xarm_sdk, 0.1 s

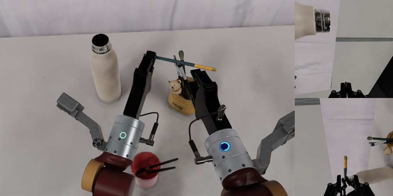R 534 -65 252, 97 16 -16, -17 7 -98, 25. L 604 11 248, 89 -38 26, -24 10 97, 5. Camera 168 60 782, 53 -5 -85, -9 -100 0
right.set_servo_cartesian([534.0, -64.8, 251.6, -99.0, 5.3, -81.6])
right.set_gripper_position(308)
left.set_servo_cartesian([604.3, 11.2, 248.3, 75.0, -0.2, 66.9])
left.set_gripper_position(58)

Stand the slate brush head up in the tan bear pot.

right.set_servo_cartesian([559.4, -64.3, 249.4, -99.0, 5.1, -80.7])
right.set_gripper_position(304)
left.set_servo_cartesian([604.3, 11.2, 248.2, 75.0, -0.3, 67.0])
left.set_gripper_position(0)
